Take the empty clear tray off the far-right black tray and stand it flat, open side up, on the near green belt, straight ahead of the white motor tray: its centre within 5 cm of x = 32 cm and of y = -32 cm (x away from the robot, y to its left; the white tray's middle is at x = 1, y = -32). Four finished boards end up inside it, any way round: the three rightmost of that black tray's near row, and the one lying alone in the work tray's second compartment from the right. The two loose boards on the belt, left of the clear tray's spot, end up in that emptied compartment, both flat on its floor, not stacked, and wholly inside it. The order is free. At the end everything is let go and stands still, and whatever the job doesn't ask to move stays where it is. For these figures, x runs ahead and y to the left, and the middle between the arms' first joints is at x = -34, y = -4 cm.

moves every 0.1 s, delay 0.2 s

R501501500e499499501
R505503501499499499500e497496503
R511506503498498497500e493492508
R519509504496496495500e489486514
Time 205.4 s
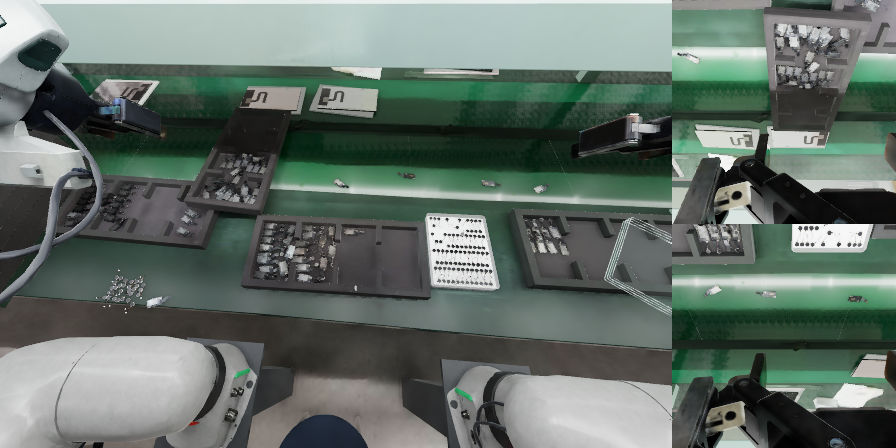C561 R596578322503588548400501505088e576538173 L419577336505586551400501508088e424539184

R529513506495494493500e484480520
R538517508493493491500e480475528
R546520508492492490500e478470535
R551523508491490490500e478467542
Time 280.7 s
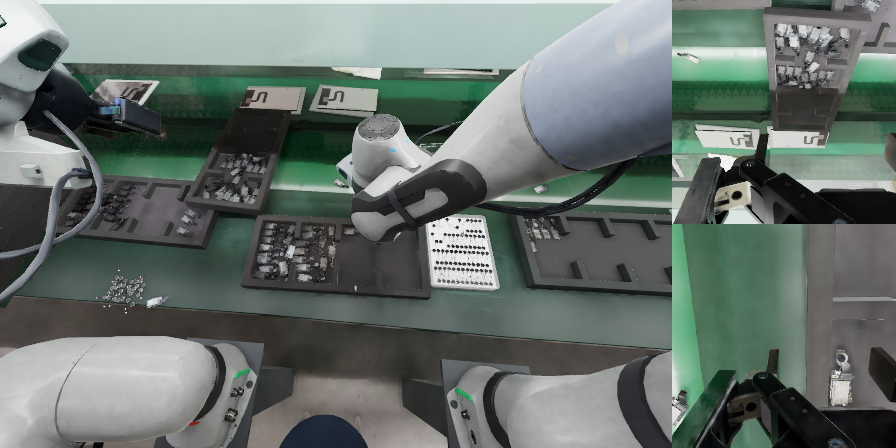C561 R518666343503600505493505400070e567521272 L419577336505586551400501508088e424539184

R488506508
R488506508
R488506508
R488506508
R488506508
R490506507
R492505505
R496503503
R498500501
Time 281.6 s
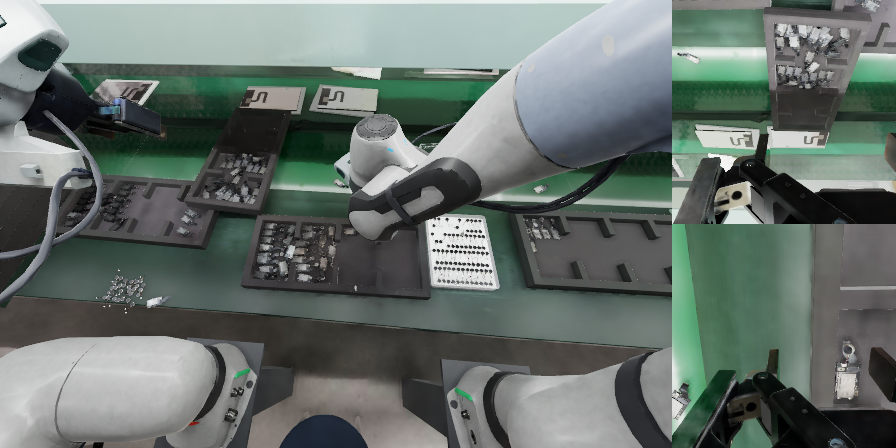C561 R515667344501600505493505400070e566522274 L419577336505586551400501508088e424539184

hold
R501497500
R501497499
R501497499
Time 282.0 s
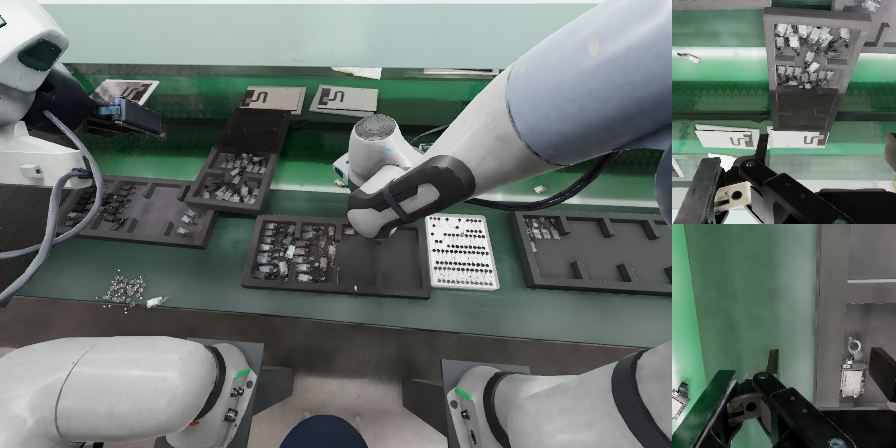C561 R514668345500600505493505400070e566523276 L419577336505586551400501508088e424539184

R501497499
R501497499
R501497499
R501497499
R501497499
R501497499
R503500504
R505503509
R505509509
R505515509
R503516509
R500516510
R498513511
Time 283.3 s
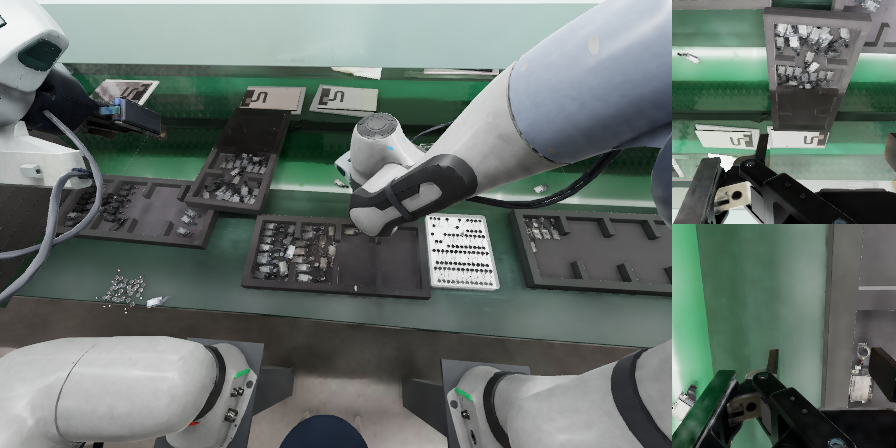C561 R516668347501600506493506400070e566523276 L419577336505586551400501508088e424539184

R498511511
R498510509
R499511507
R499513504
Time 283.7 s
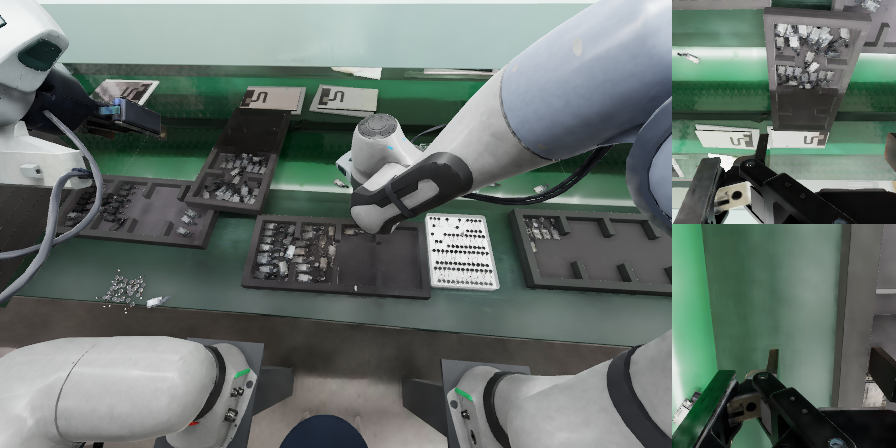C561 R516671349501600506493506400070e566525279 L419577336505586551400501508088e424539184

R499514504
R499515504
R499515503
R499514503
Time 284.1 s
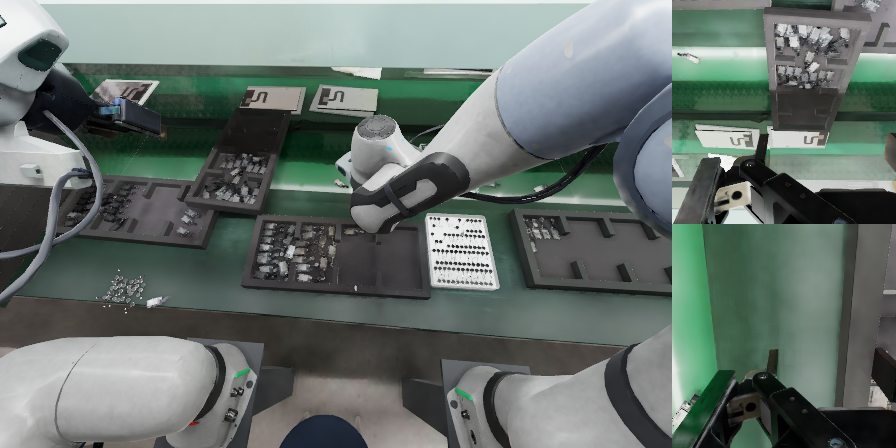C561 R516672350501600505494505400070e566526281 L419577336505586551400501508088e424539184

R499513502
R499511501
R498510499
R498508495
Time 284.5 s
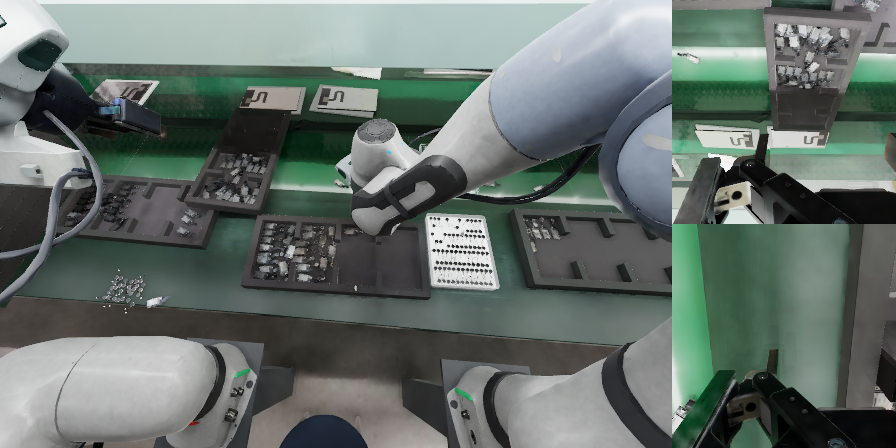C561 R516674350501600505494505400070e565527282 L419577336505586551400501508088e424539184

R498506491
R499505487
R500505484
R501504482
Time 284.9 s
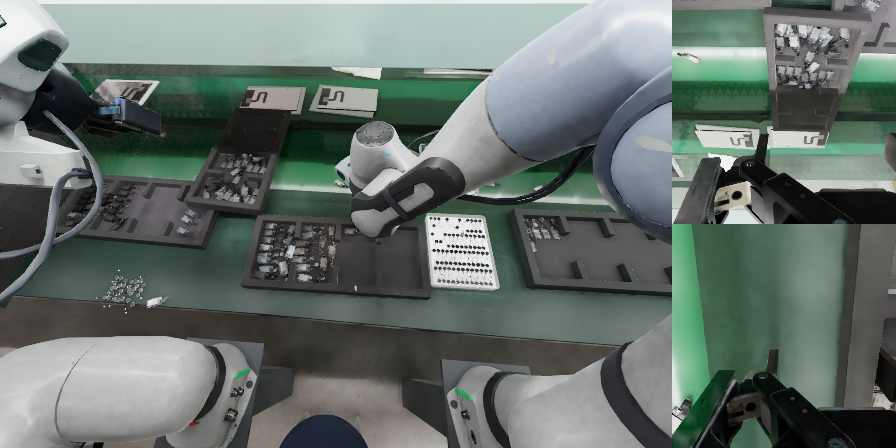C561 R515675349501600505494505400070e565528282 L419577336505586551400501508088e424539184

R502504478
R502504479
R503504478
R504504478
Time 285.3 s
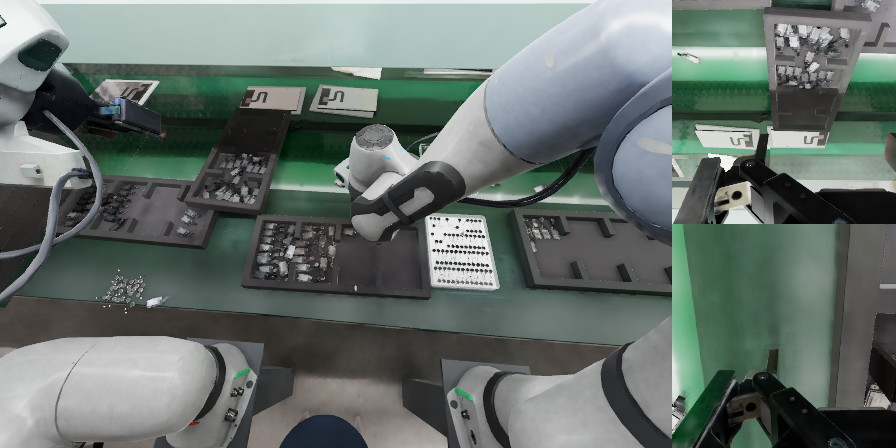C561 R514675347500600506494506400070e565527282 L419577336505586551400501508088e424539184

R504504479
R505504479
R505504478
R505504478
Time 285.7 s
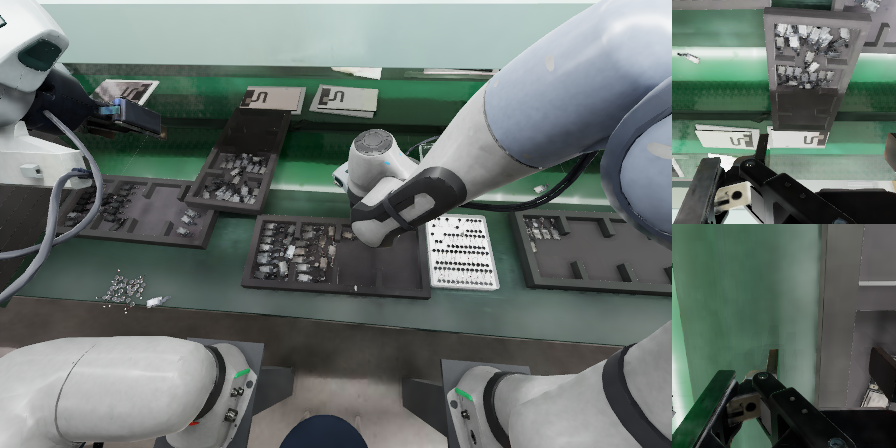C561 R514675345500600506494506400070e564526280 L419577336505586551400501508088e424539184

R505504481
R505504484
R506504486
R506504488
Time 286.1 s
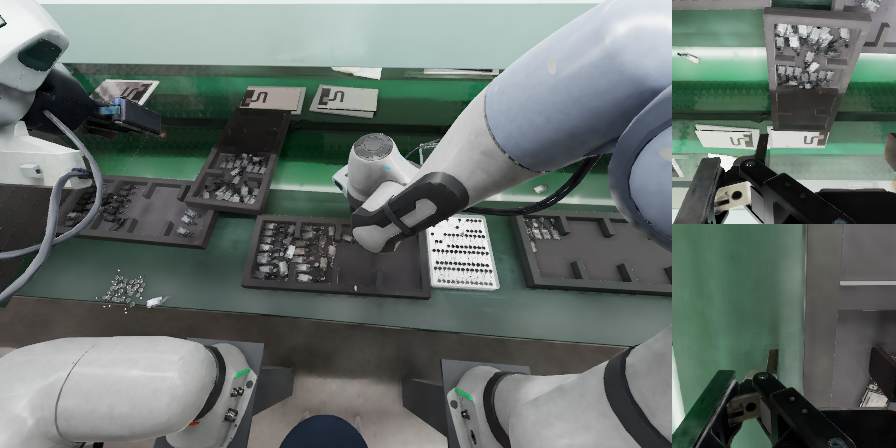C561 R514675342500600506494506400070e564526279 L419577336505586551400501508088e424539184

R506504488
R506504488
R506504488
R506504488
R505504489
R505504491
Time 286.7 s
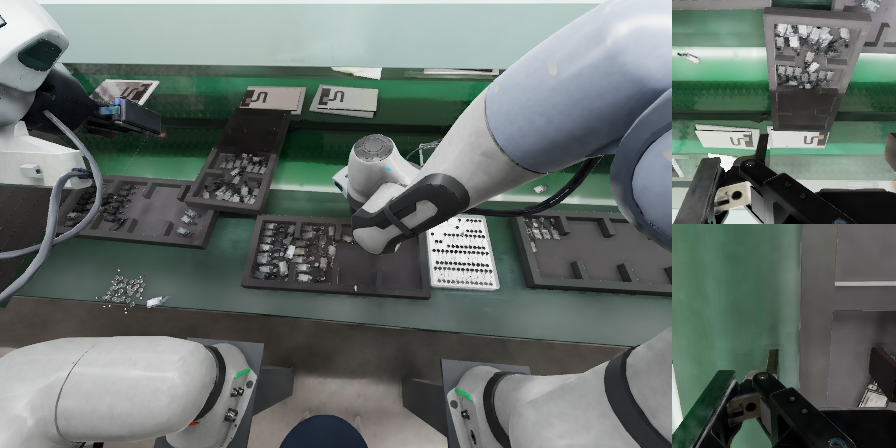C561 R514675341500600506494506400070e564526279 L419577336505586551400501508088e424539184

R505504491
R505504492
R505491495
R505477498
R505470498
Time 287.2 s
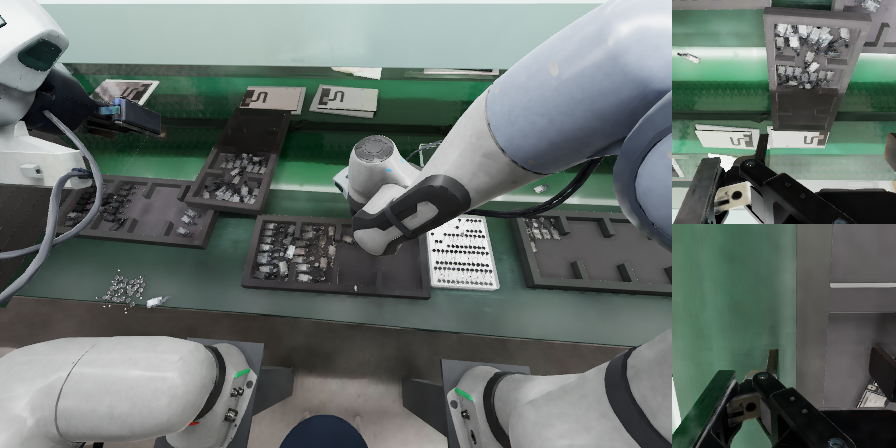C561 R514675341500600506494506400070e564525278 L419577336505586551400501508088e424539184

R504465498
R504470496
R505478494
R503488491498508501468
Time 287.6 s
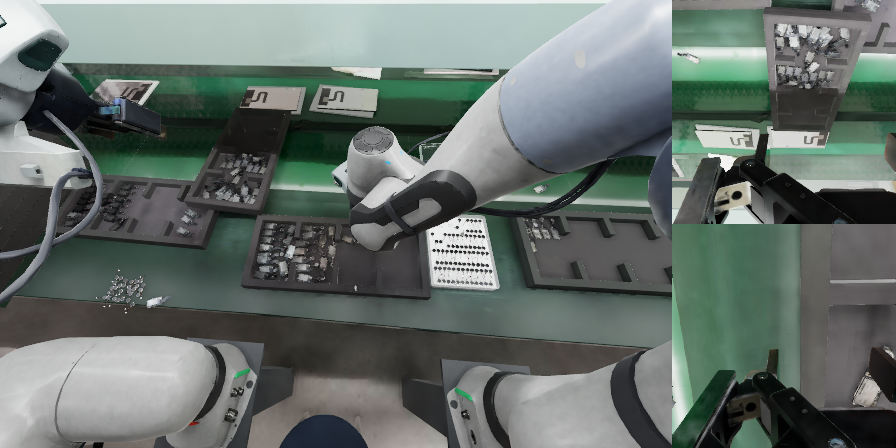C561 R514669342501600507493507400070e565523275 L419577336505586551400501508088e424539184

R501494489497516501468
R498496487497522501469
R495496487497526501485
R493496486497527501500
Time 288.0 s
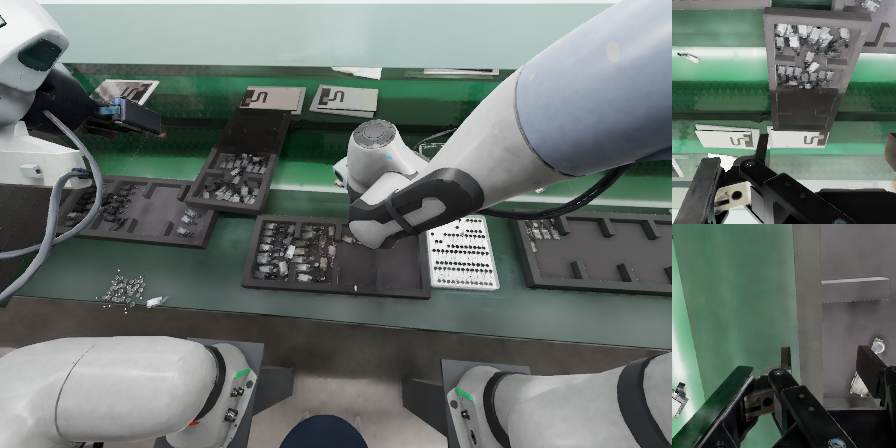C561 R514666341502600507485507401045e565521272 L419577336505586551400501508088e424539184

R494495487498528501500
R495494488498528501500
R496494489498528501500
R497494488498529501500
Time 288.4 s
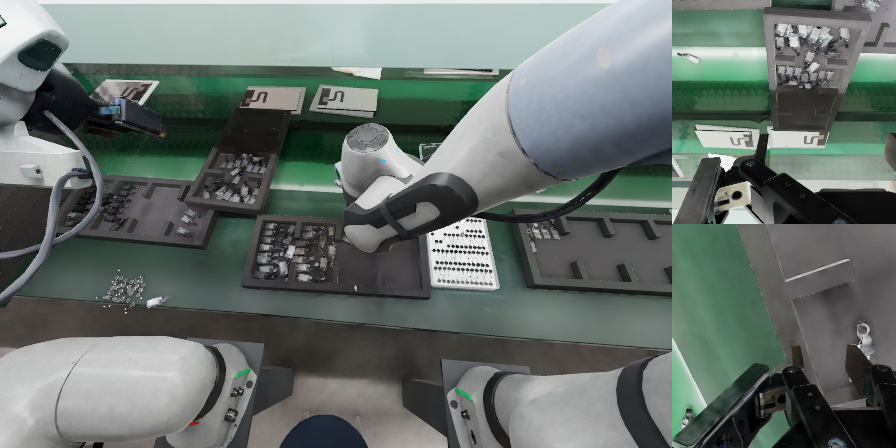C561 R512667338502600505460506408038e564521271 L419577336505586551400501508088e424539184

R497494488498529501500
R497494488498529501500
R497494488498528501500
R498497489498522500500
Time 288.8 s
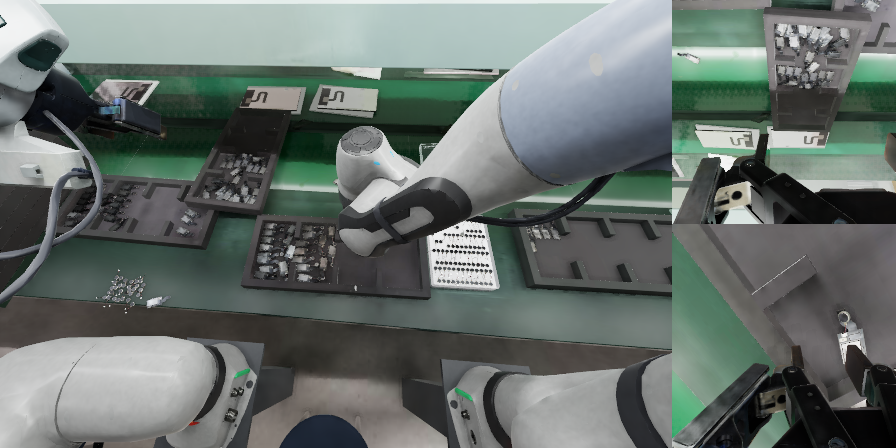C561 R510666336503600505439505421038e563521270 L419577336505586551400501508088e424539184

R499500491498517500500
R500503492498513500500
R500505493498511501500
R500505495498508501500
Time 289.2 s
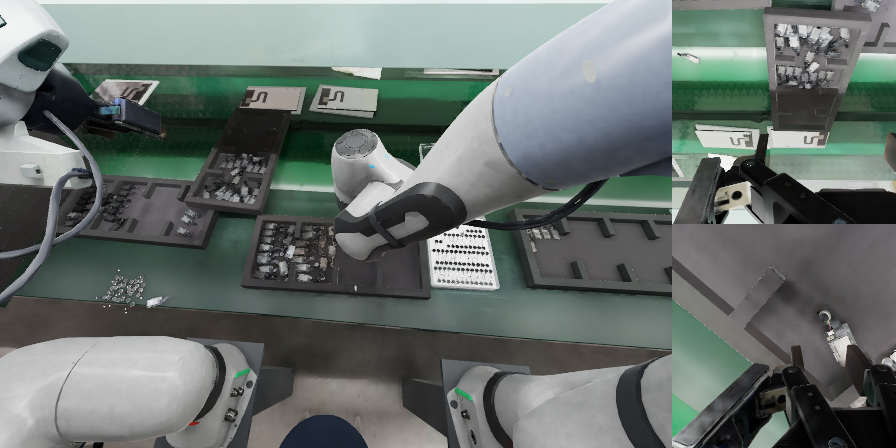C561 R509667334503600504422505438038e562520269 L419577336505586551400501508088e424539184

R500503497498506501500
R499502498498504501500
R499502498498503501500
R498502498498502501500
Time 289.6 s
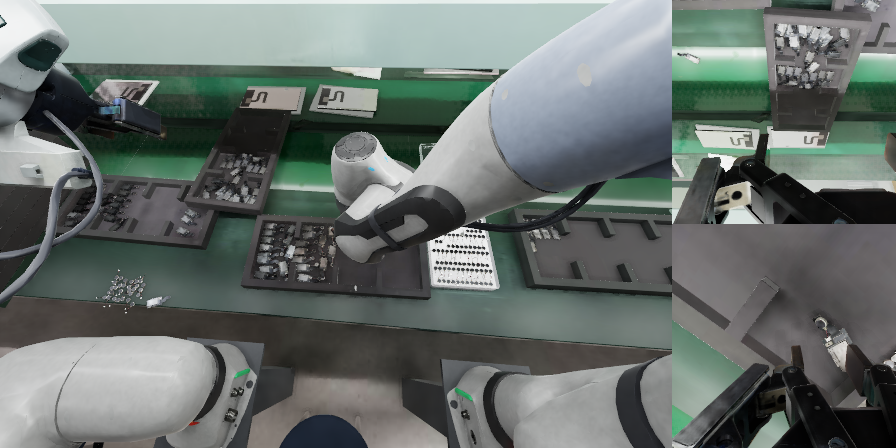C561 R509667333504600503418505443038e561520269 L419577336505586551400501508088e424539184

R498502498498502501500
R498502498498502501500
R498502498498502501500
R498502498498502501500
R498502498
R499502499
hold
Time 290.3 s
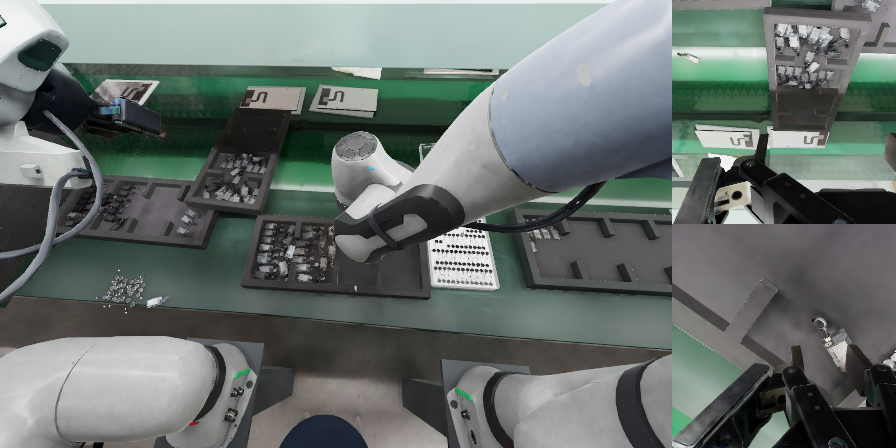C561 R509667333504600503417505444038e561520269 L419577336505586551400501508088e424539184

hold
hold
hold
hold
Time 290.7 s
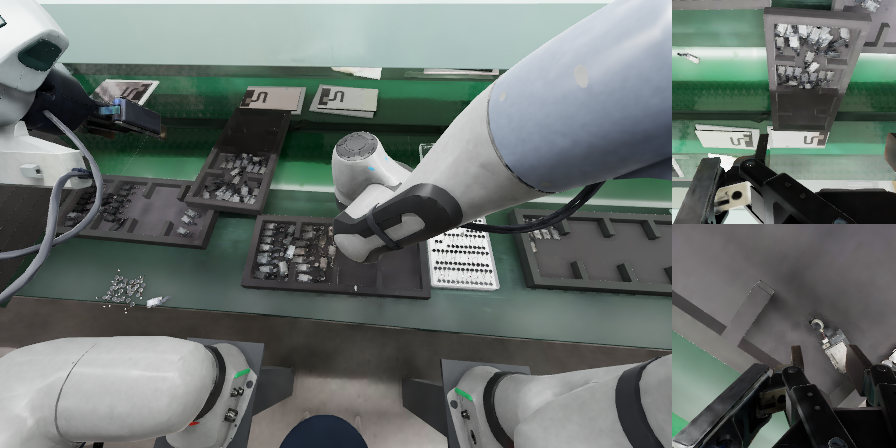C561 R509668332503600502416504445038e561520269 L419577336505586551400501508088e424539184

R498502500500491500506
R497503499500484500506
R495504498500478500506
R494504497500476500500
R492504497500474501500
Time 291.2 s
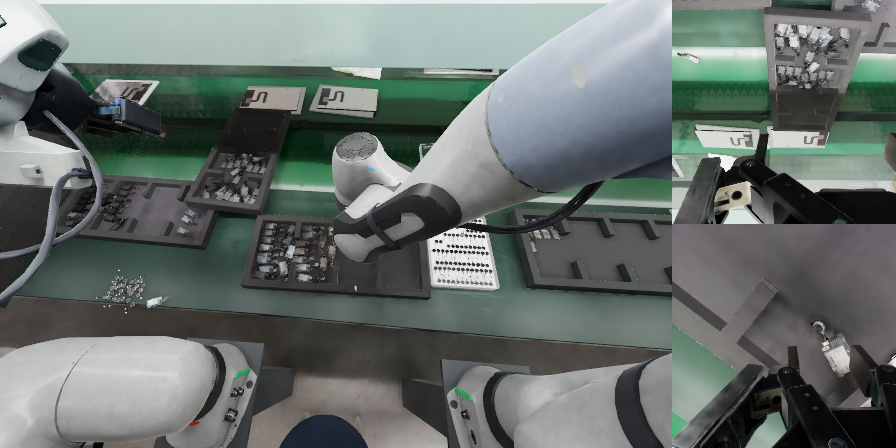C561 R509668332503600502420504440043e561521269 L419577336505586551400501508088e424539184

R492504497501474501500
R493503498501474501500
R494504499502474501500
R496506501502481501500
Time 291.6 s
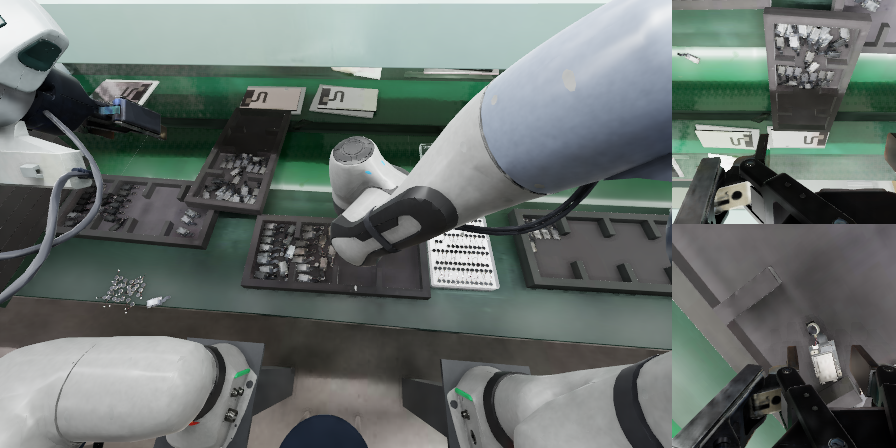C561 R508669330503600501438503422044e560521270 L419577336505586551400501508088e424539184

R498508503502489501500
R500509503502494501500
R500509504502496501500
R500508504502497501500
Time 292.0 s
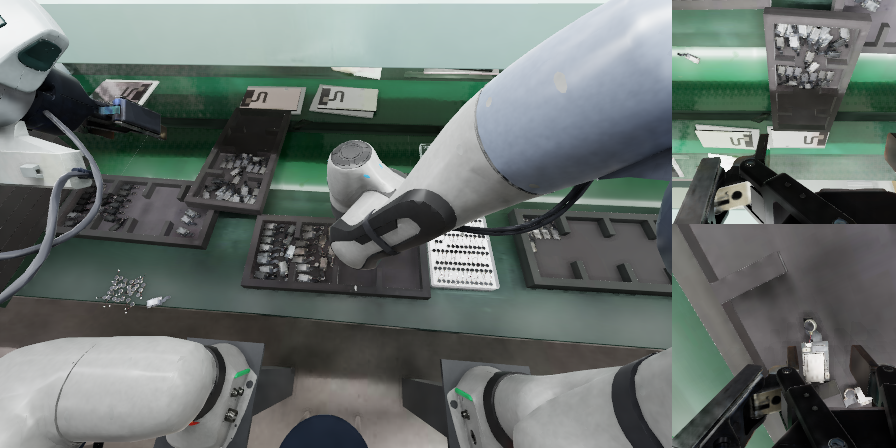C561 R506671329503600501454502411044e560522271 L419577336505586551400501508088e424539184

R500508505503498501500
R500507505503498501500
R501506506503498501500
R501505505
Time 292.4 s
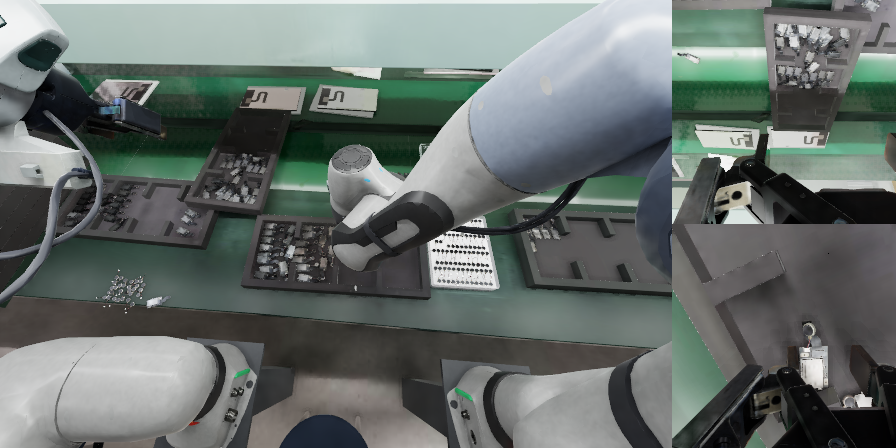C561 R506673329502600501456501410044e560523273 L419577336505586551400501508088e424539184

R501505505
R501504505
R501505505
R501506505
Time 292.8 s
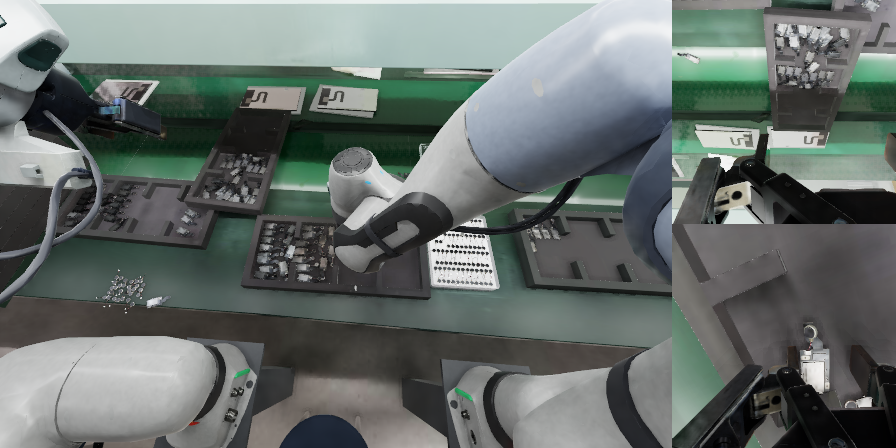C561 R506674329502600501456501410044e560523274 L419577336505586551400501508088e424539184

R501507505
R501509505
R501510504
R501508504
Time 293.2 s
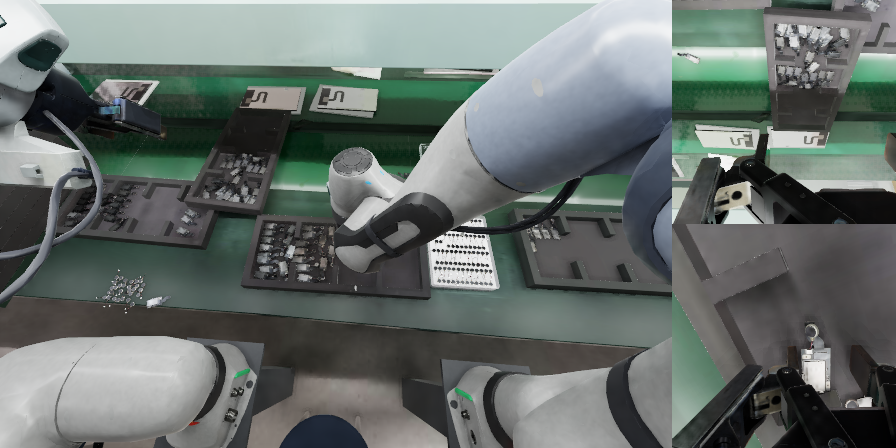C561 R506674329502600501457502410044e560523274 L419577336505586551400501508088e424539184

R501506504
R501506503502501500460
R501506503502501500460
R501506503502501500460
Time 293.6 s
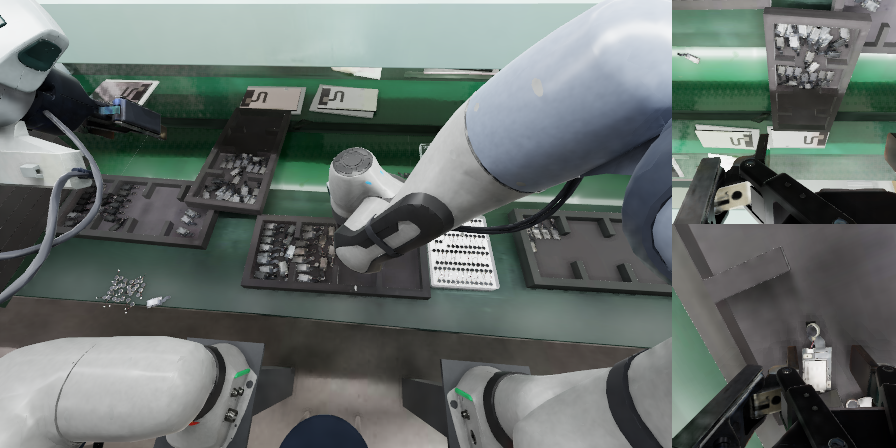C561 R506674329502600501457502410044e560523274 L419577336505586551400501508088e424539184

R500500500500500500500
R500500500500500500506
R500499500500500500506
R500499500500500500506
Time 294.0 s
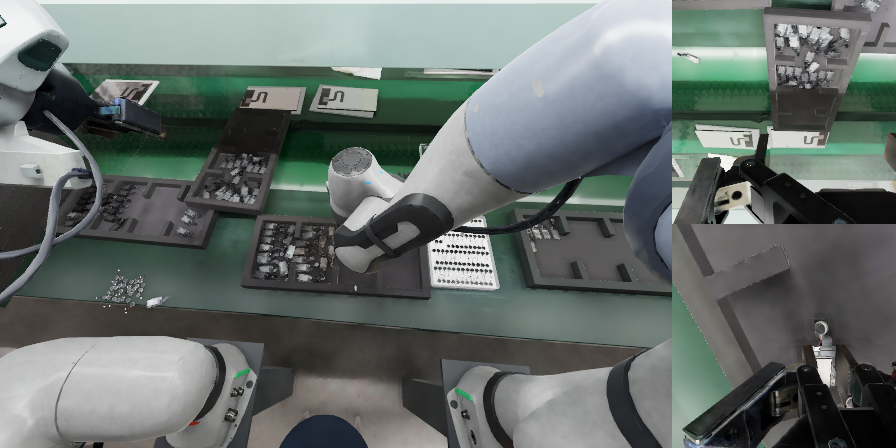C561 R506674329502600502457502410021e559523274 L419577336505586551400501508088e424539184

R500501500
R500502500501501500500
R500502500501501500473
R500502500501501500473
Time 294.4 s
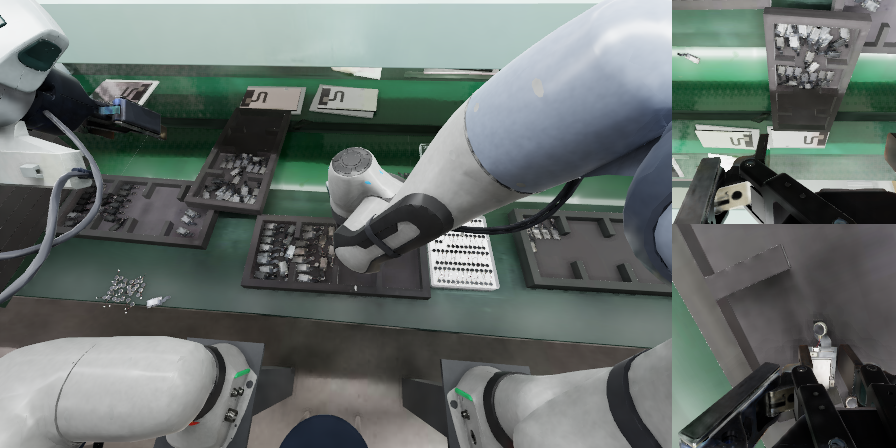C561 R506674329502600502457502410027e559523274 L419577336505586551400501508088e424539184

R500502500501501500474
R500502500501501500479
R500502500501501500479
R500502500501501500479
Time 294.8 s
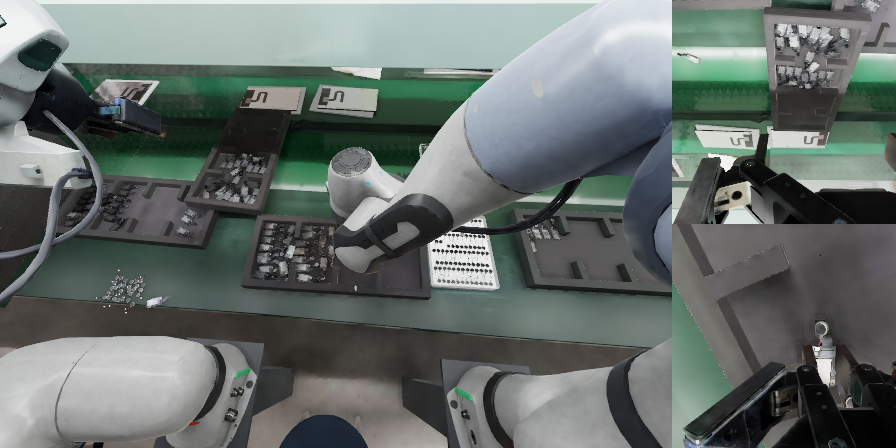C561 R506674329502600502457503410021e560523273 L419577336505586551400501508088e424539184

R500502500
R500502500
R500502500
R500502500
R500502500
R500502500
R500502500
R500502500
R500502500
R500502500
R500502500
R500502500
R501479501
R502456501
R508448506502504501490
R515444511503505501490
R526455518505509502490
R536471521506513502490
R537485518505513502490
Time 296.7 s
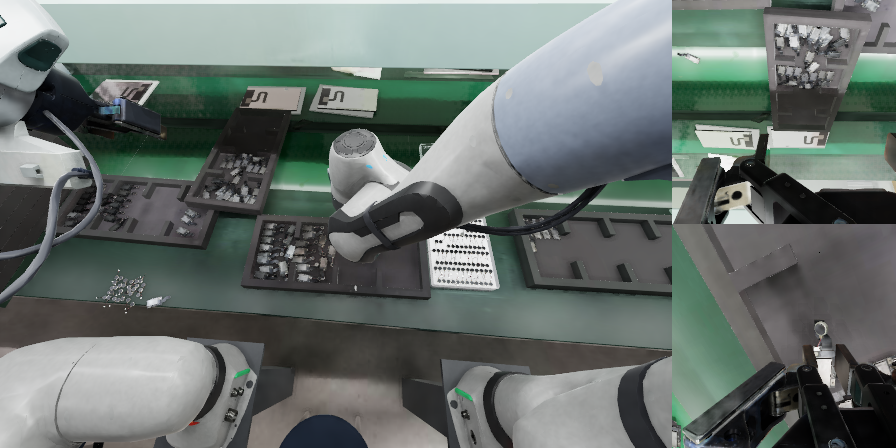C561 R506664333501600503452503412021e562520268 L419577336505586551400501508088e424539184

R539493520505515503490
R538496523506517504490
R535495522506517504490
R536495524506518504490
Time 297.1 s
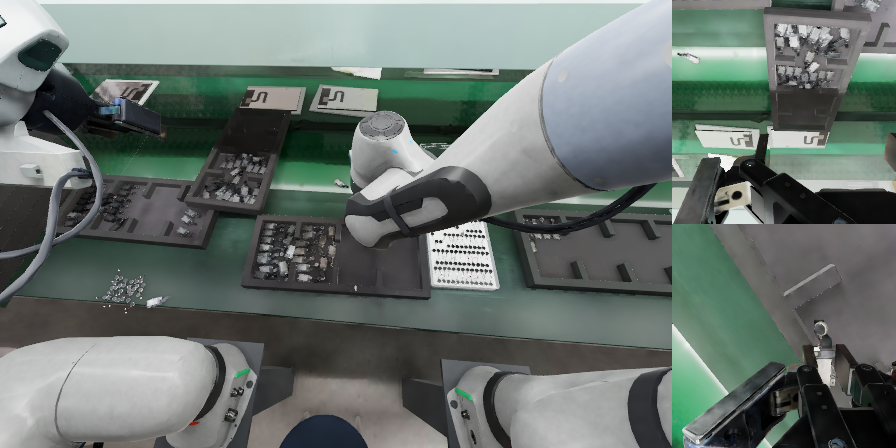C561 R517660340499600507441506419021e566517264 L419577336505586551400501508088e424539184

R537495525506518504490
R535495524506517504490
R536496526506517504490
R536497527506517504490
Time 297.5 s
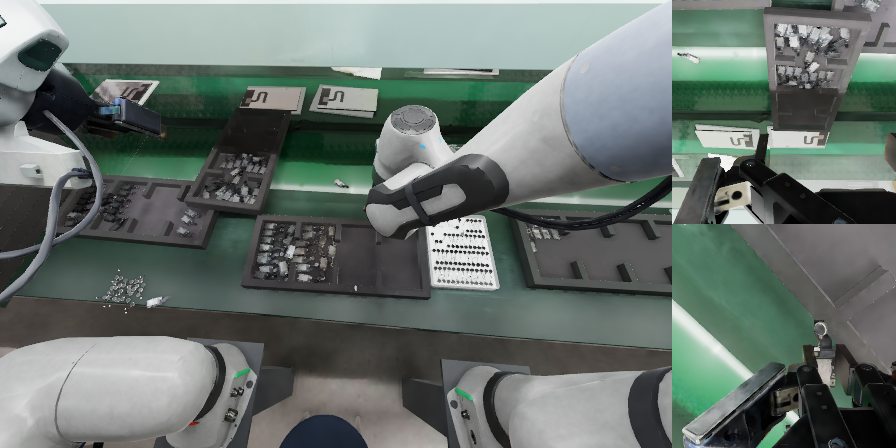C561 R527660348498599512428507431021e568517265 L419577336505586551400501508088e424539184

R533498525506516503490
R533500527506517503490
R534501528506517504490
R532501528506516503490
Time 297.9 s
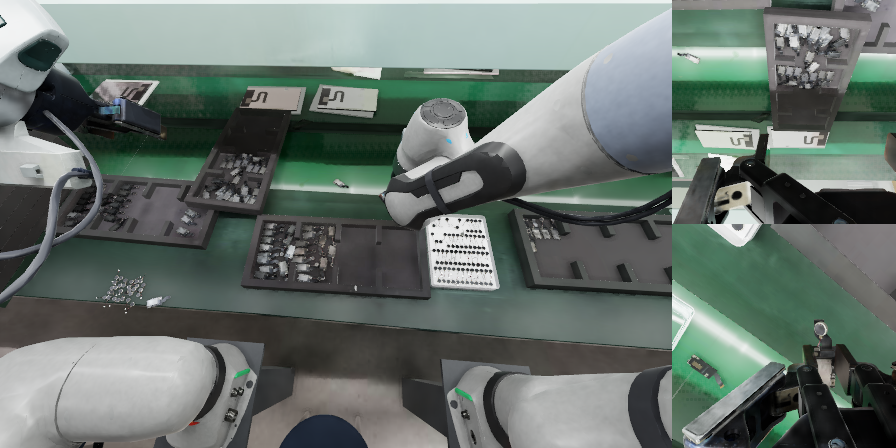C561 R538659356497598518417507445021e571518267 L419577336505586551400501508088e424539184

R534501531506516503490
R535500534506517503490
R532500533506515503490
R533500534506516503490
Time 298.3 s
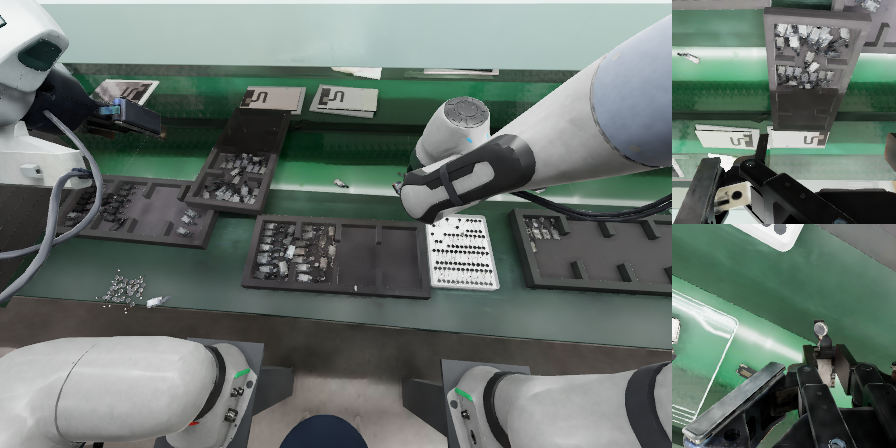C561 R549660363497597523408506461021e573519269 L419577336505586551400501508088e424539184

R534500535507516503490
R532500533506515503490
R533501534506516503490
R534501535506517503490
